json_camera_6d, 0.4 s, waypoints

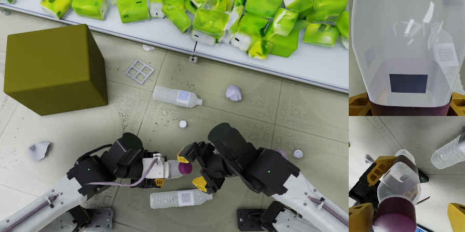R 42 148 663, -68 27 68, 52 83 19, 72. L -41 168 732, 71 22 67, 1 95 -33, 46. Camera 893, 0 -34 -94
{"right": {"position": [0.042, 0.148, 0.663], "rotation": [0.517, -0.489, 0.703, 0.521, 0.831, 0.194], "gripper": 0.072}, "left": {"position": [-0.041, 0.168, 0.732], "rotation": [0.708, -0.237, -0.665, 0.010, 0.945, -0.327], "gripper": 0.046}}

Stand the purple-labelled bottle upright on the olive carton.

{"right": {"position": [0.078, 0.106, 0.619], "rotation": [0.491, -0.588, 0.642, 0.545, 0.783, 0.300], "gripper": 0.073}, "left": {"position": [-0.046, 0.140, 0.740], "rotation": [0.699, -0.320, -0.639, 0.127, 0.936, -0.330], "gripper": 0.018}}
